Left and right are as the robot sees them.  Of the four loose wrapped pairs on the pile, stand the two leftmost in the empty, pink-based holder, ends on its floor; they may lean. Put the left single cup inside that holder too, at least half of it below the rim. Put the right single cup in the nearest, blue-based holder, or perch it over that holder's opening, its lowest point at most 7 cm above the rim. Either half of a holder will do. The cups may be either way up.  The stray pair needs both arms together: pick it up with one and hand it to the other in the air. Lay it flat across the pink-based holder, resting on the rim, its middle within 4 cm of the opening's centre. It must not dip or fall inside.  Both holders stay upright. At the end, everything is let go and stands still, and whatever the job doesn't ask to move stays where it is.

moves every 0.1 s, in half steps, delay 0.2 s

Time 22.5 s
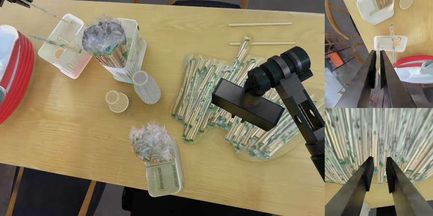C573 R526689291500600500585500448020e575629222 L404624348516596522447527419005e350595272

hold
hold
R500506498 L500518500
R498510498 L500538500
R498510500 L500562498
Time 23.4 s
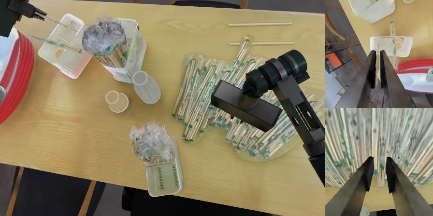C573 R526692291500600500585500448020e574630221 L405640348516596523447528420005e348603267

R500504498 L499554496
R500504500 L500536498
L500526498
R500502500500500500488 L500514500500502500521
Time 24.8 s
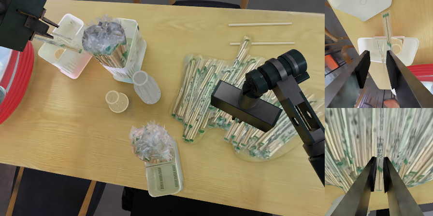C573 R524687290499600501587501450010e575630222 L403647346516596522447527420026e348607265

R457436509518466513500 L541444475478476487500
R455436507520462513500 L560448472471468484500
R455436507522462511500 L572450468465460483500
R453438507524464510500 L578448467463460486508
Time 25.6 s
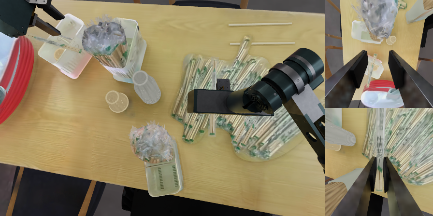C573 R505659293477594525597522504010e579628224 L426624332530595488495489401033e368598277

R452440506529466504500 L578450467457464497500e580478518
R452442506531466501500 L580452465455464499500
R452442506533468501500e497496505 L578454465456466501500
R452442504532470499500e495496505 L578454465456468503500
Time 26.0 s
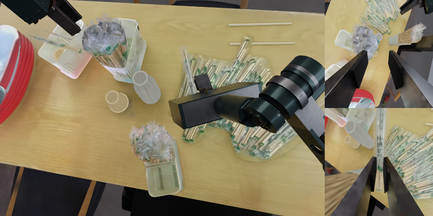C573 R494646295466586538591521535010e580626226 L443614324538586467523457413033e384593281

R452444504532470499500 L576454466456470505500
R456448503530474497500 L565468465462476504500
R462456504528478496500 L557482467470482505500
R472468502520484497500 L540502473484490502500
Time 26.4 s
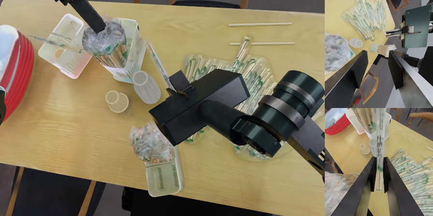C573 R484634296457576549581508558010e581624228 L458605317545574451543433439033e395589282

R482478501512490498500 L527518478494498501500
R490488500506496499500 L512514486
L503504495
hold
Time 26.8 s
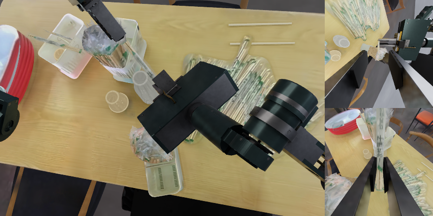C573 R479629296454571554576500565010e581622229 L464607312547570446547429448033e400591281

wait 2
L507510493
L514520484502500502500
L519528477502500502490
L520532475502502500490
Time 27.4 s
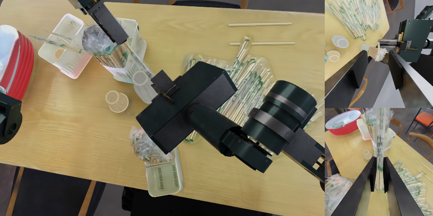C573 R479629296454571554576500565010e580622229 L466609310546571447547429447033e400593279

L517528479500502500492e487524492
L514522484500500500494e481516497
L503514493500500500486
L500504498500500500487
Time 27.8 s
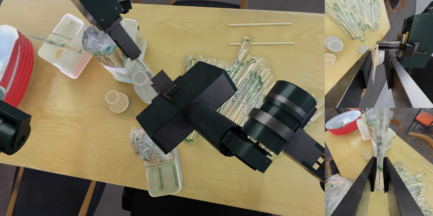C573 R479629296454571554576500565010e580622229 L470614305546571447546430446018e400598277

hold
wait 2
L500500500500500500506
R502500500500500500517
R502500500500500500517
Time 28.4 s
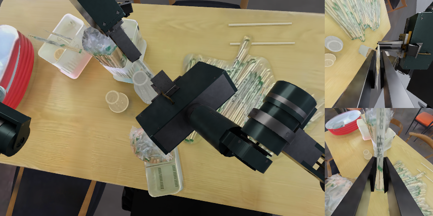C573 R479629296454571554576500565010e580622230 L470615305546571447546430446005e399599277

R507490493500500500505 L479500505508506499500
R512480486 L455498511516514498500
R519474481 L424496518526524498500e447490512
R527470478 L399496524534532497500e433488513
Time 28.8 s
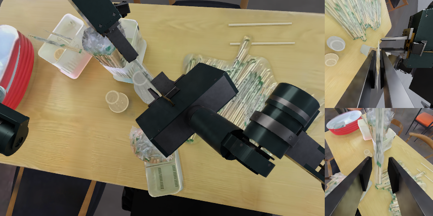C573 R480626294454571554575500566026e581622230 L466615306544574449543433439005e395599278

R536478486496500501500 L381494531538538500500
R545488493492502499500 L378494534540542500500
R561498501489504498500 L381496543541544502500
R572506505487506496500e551488504 L384500551539544504500
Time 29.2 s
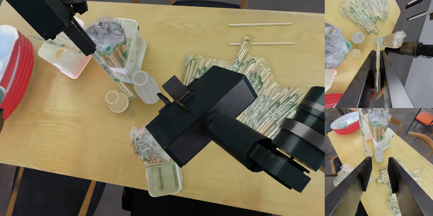C573 R488622290454573551576502565026e586621230 L441614312532586461519454413005e382596279

R580514510485506496500e555486501 L401502562541542502500
R585516511485506496500 L414506572543540501500
R583518511485508494521 L425508577545538501500e446494488
R579516512487508496521 L430510582545538501500e447502484
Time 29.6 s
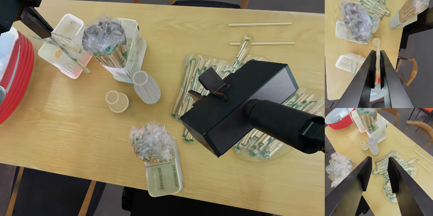C573 R505624291458579544578507562026e596619230 L419615326521596482487485402005e367593279

R577516510487506496520 L434512579543538503500
R577518510487506494516 L432512580544538507500
R566514510489506496521 L444518566536532509500
R558512507489506498517 L453526550526524510500
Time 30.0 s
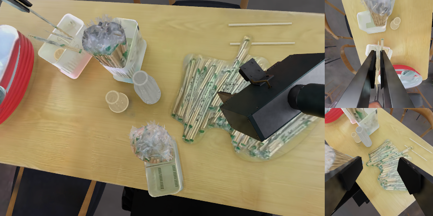C573 R521628293463585538581510557063e605618228 L405617345518598512458519411005e355592276

R541510506491504497500 L472534527513512506500
R527506506 L489540508504504501500
R514502502 L496524503
R504502501 L498506498
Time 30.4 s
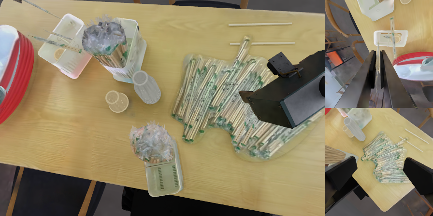C573 R530630294465588534583512555080e609617227 L399623352516596522447528420005e349594272

hold
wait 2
L500522500
L500544500
L500568498
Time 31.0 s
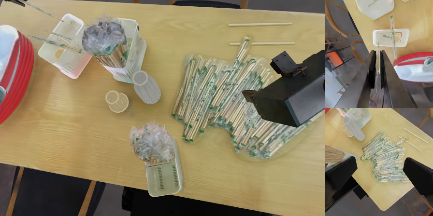C573 R531630294466588534583512554080e610616227 L399626352516596523447528420005e348597271

L500586498
L500580498
L500568498
L500556498
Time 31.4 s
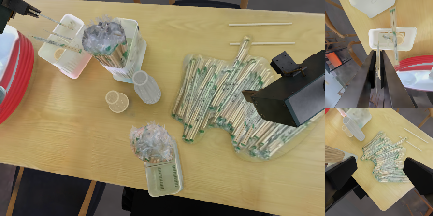C573 R531630294466588534583512554080e610616227 L399641352516596523447528420005e347603267

L497550496
L500538498
L500528498
L500514500500500500521
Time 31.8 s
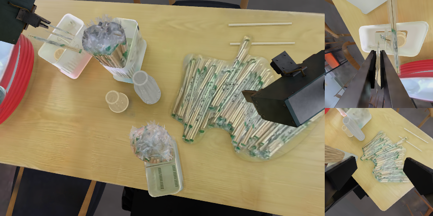C573 R531630294466588534583512554080e610616227 L398651352516596523447528420005e347607264

L500506500500500500521
L500502500500500500505
hold
hold
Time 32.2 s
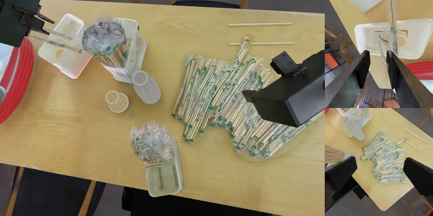C573 R531630294466588534583512554080e610616227 L398653352516596523447528420026e347608264

hold
L497478494
L492454489
L492442487
L491438483500504502500
L506464471503518504500
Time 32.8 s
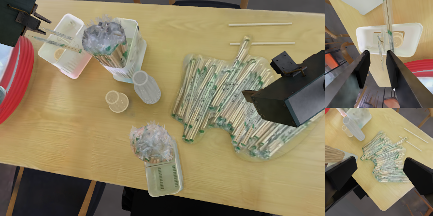C573 R531630294466588534583512554080e610616227 L397647349515596522446527420026e345606264

L516490461505530505500
L525516441504544512509
L533530430506554513509
L537538425506558511510
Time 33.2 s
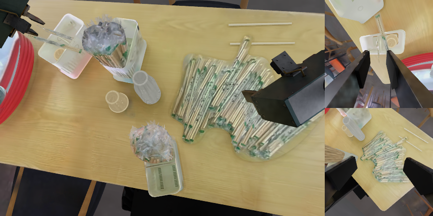C573 R531630294466588534583512554080e610616227 L400642341516596522429526435032e341605262

L535540424506560513509
L536544423504560514511
L539546425504560514508
L548548434502560514513
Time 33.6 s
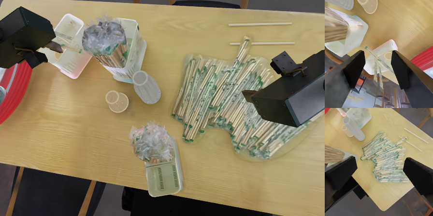C573 R531630294466588534583512554080e610616227 L409651324516597519405520475049e338608258

L557550440497560517511
L576550454491558520500
L590550468487556522500
L584548479487548518500
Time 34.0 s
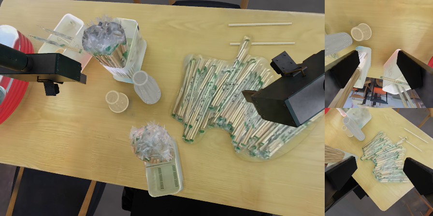C573 R531630294466588534583512554080e610616227 L421662311510599510403507521062e344610260

L573550486486538514500e603532522
L543548493493520507500e570544495
L523546494496506499500
L502526498
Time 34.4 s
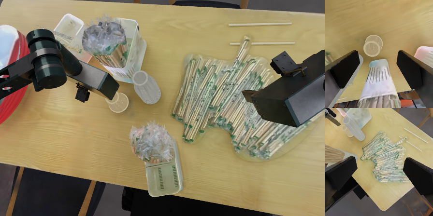C573 R531630294466588534583512554080e610616227 L436673308501600500412500548062e360614266

L500506498e505510493
Le505508495
hold
hold
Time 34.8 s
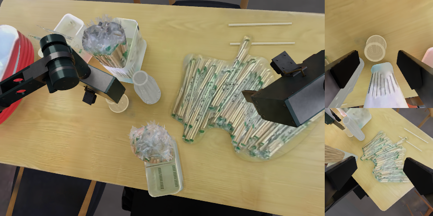C573 R531630294466588534583512554080e610616227 L435677308500600499412500548062e363617265

hold
L504516497
L509534494
L505538495
L501538496e516534473
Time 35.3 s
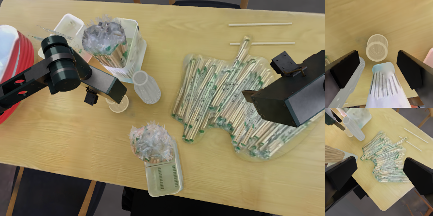C573 R531630294466588534583512554080e610616227 L437679308501600500412501548062e364619263

L500522498500500502475e518532475
L503508495500500500475
L500500500500500500494
L500500500500500500495
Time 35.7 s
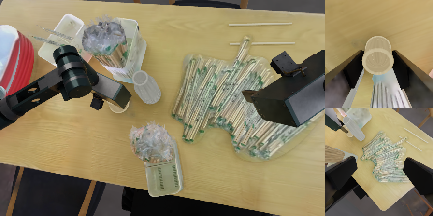C573 R531630294466588534583512554080e610616227 L437685307500600500412500548042e366623260

L500500502500500500495
L500500500500500500505
L500478498
L501456494500498498500
L505434467495490497500
L507422440493486495500
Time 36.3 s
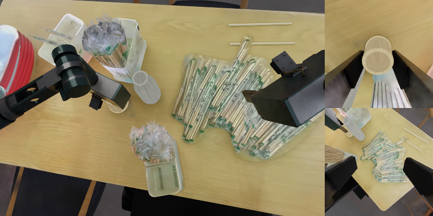C573 R531630294466588534583512554080e610616227 L437681306500600499412501548042e366623260

L510418423491482493500e509520480
L512416409487476492500e519526479
L523420403485476494500
L525426401486478498500
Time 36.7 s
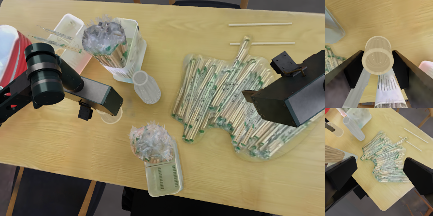C573 R531630294466588534583512554080e610616227 L438662289505600491406507533042e369625258

L534438395486476504500
L542450392488476512500
L558464394492478513500
L573476395494478511500
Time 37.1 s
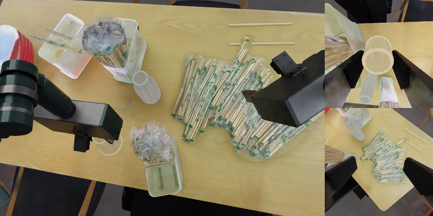C573 R531630294466588534583512554080e610616227 L445649267502598481401505513042e382630254

L579484411501478506500
L584492430508480501500
L584498467516480498500
L579504500521478495500
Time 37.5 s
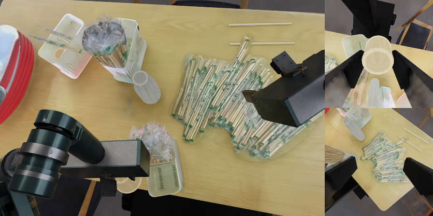C573 R531630294466588534583512554080e610616227 L461645248500598483400499495042e401632250

L554518512517486495500
L532532513512492498500
L513530508506496499500
L502522502
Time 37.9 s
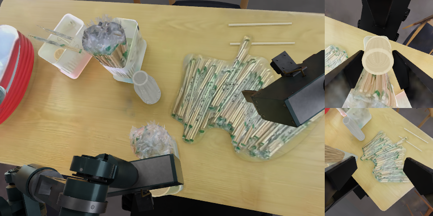C573 R531630294466588534583512554080e610616227 L474648249505600496401504483042e407632248

L498512500e501512484
Le507510483
hold
hold
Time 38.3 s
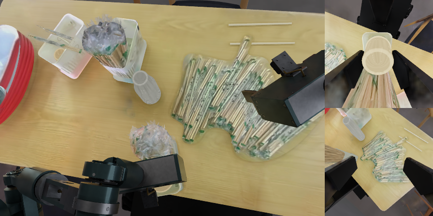C573 R531630294466588534583512554080e610616227 L474652249505600496402504483042e406633247

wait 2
L504508499
L508516497500502502500
L504522497
L500524500e497514478
